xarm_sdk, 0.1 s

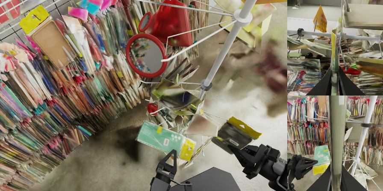R 222 -162 713, 87 47 -13, 47 -88 0, 10. L 292 -14 564, 67 -75 4, -3 -8 -100, 10. Camera 186 153 1380, 41 -17 -90, -39 -92 0
right.set_servo_cartesian([221.6, -162.1, 713.0, -178.5, -82.6, 26.7])
right.set_gripper_position(84)
left.set_servo_cartesian([291.9, -13.9, 563.7, -87.8, -4.3, -138.4])
left.set_gripper_position(83)

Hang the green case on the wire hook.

right.set_servo_cartesian([221.6, -162.0, 713.0, -178.4, -82.5, 26.7])
right.set_gripper_position(0)
left.set_servo_cartesian([274.9, 11.0, 580.6, -87.1, -5.7, -138.5])
left.set_gripper_position(0)
